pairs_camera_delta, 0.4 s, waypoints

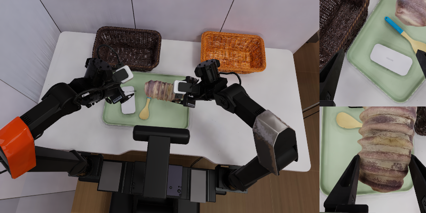R 56 -51 773, -70 -2 72, 10 -99 8, 58. L -124 -85 723, 42 -26 87, 50 87 2, 94. Camera 872, 2 -34 -94

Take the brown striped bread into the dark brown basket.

R: position x=+4 y=-15 z=+0 rotation rx=+4.2 ry=-3.1 rz=-13.4 grip=-41 | L: position x=+74 y=+30 z=+3 rotation rx=-2.8 ry=-2.8 rz=+18.7
